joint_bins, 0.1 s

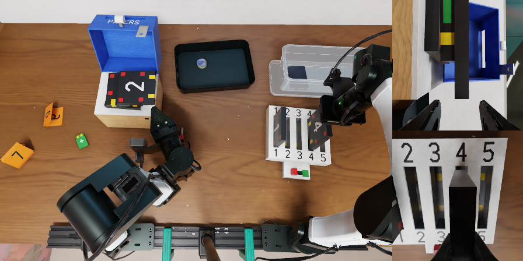R joints -12 98 81 -70 -1 -8, 313 -324 145, 6 -1 -100, -10 -99 0, 14. L joints -47 105 21 80 -72 -93, 327 146 152, 90 43 0, 0 0 100, 32. Camera 62 33 786, 32 0 -95, 1 -100 0

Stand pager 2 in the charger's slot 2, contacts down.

127 128 127 129 128 127 0 128 128 128 128 128 128 91
